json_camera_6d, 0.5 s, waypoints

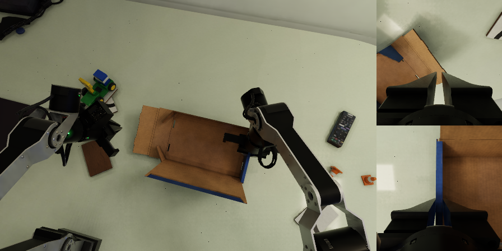R 178 84 718, 2 41 91, -97 -23 12, 8. L -197 6 674, 40 -3 92, -63 -73 26, 7. Camera 771, -1 -35 -94
{"right": {"position": [0.178, 0.084, 0.718], "rotation": [-0.257, 0.883, -0.393, -0.966, -0.226, 0.124], "gripper": 0.008}, "left": {"position": [-0.197, 0.006, 0.674], "rotation": [-0.664, 0.681, 0.309, -0.631, -0.732, 0.256], "gripper": 0.007}}

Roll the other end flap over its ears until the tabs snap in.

{"right": {"position": [0.176, 0.109, 0.745], "rotation": [-0.245, 0.699, -0.672, -0.967, -0.226, 0.118], "gripper": 0.000}, "left": {"position": [-0.201, 0.004, 0.716], "rotation": [-0.492, 0.869, 0.057, -0.757, -0.460, 0.465], "gripper": 0.006}}
